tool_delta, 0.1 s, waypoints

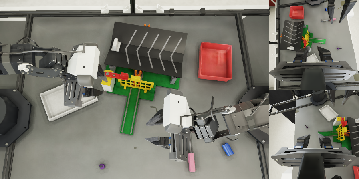R 41 585 69, -75 67 -3, 9 14 99, 35. L -90 563 192, 60 80 1, -8 7 -99, 36. Camera 780, 0 95 30, 100 0 0

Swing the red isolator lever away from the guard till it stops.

R513469551494494499499 L507479513498483502499
